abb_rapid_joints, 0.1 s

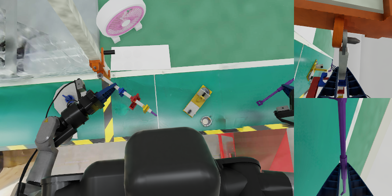R joints 20 -83 17 -65 2 -37 -117, 301 -594 120, 70 15 -70, 64 32 70, 14. L joints 5 38 -18 -92 -31 -47 -67, 348 114 190, 57 -82 1, 14 11 98, 14. Camera 129 3 1147, 17 -1 -99, -8 -100 0
T_ROB_R: MoveAbsJ [20.4,-83.0,17.2,-65.4,2.5,-36.7,-117.5], vmax, fine, tool0;
T_ROB_R: g_MoveTo 13.7;
T_ROB_L: MoveAbsJ [4.8,38.2,-18.1,-91.6,-31.5,-47.2,-66.7], vmax, fine, tool0;
T_ROB_L: g_MoveTo 14.3;

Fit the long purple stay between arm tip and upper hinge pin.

T_ROB_R: g_MoveTo 0.0;
T_ROB_L: MoveAbsJ [3.0,39.3,-18.6,-89.1,-31.0,-50.4,-67.8], vmax, fine, tool0;
T_ROB_L: g_MoveTo 0.0;
